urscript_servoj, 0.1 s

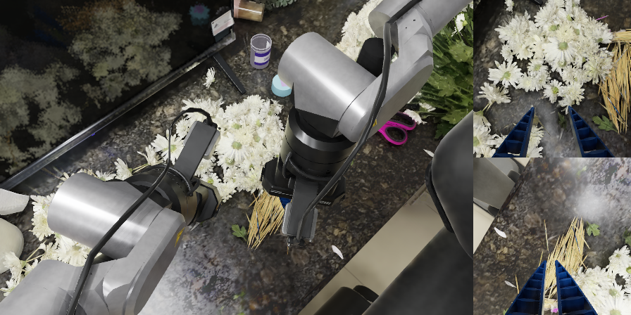R joints 54 -168 -82 -120 60 -58 48, 245 -9 74, -9 13 -99, 78 62 2, 12. L joints 60 140 67 -125 -77 -30 -88, 378 91 76, 30 -47 -83, -90 -43 -8, 47. Camera 144 200 675, 35 -29 -89, -65 -76 0
servoj([0.9351, -2.9397, -1.4240, -2.1019, 1.0539, -1.0113, 0.8337]) # right
rq_move(225) # right
servoj([1.0473, 2.4422, 1.1725, -2.1773, -1.3449, -0.5172, -1.5297]) # left
rq_move(137) # left

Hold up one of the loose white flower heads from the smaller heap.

servoj([0.9313, -3.0383, -1.4216, -2.0787, 1.0792, -1.0129, 0.8487]) # right
rq_move(227) # right
servoj([1.0678, 2.4991, 1.1690, -2.1470, -1.3599, -0.4973, -1.5392]) # left
rq_move(138) # left
